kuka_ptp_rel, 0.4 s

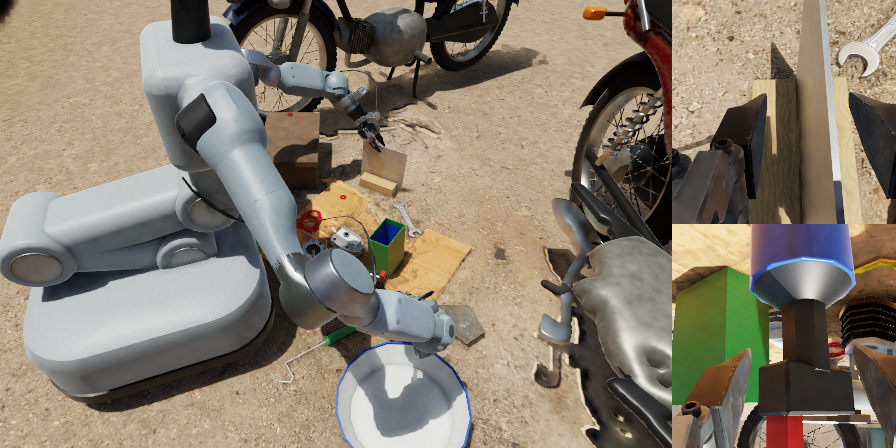R joints -29 26 -49 66 -148 -36 50, 339 -298 156, 6 77 -64, -100 2 -7, 54. L joints 28 -47 9 -47 -19 7 51, 617 337 188, 46 -51 -73, -76 -65 -3, 41. Camera -20 -871 1109, 24 66 -71, 94 -35 0

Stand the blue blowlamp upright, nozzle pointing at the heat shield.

R: PTP_REL {A1 -0.37, A2 3.02, A3 -0.49, A4 -0.33, A5 -1.89, A6 1.93, A7 -2.35}
R: GRIP(54.5)
L: GRIP(41.9)
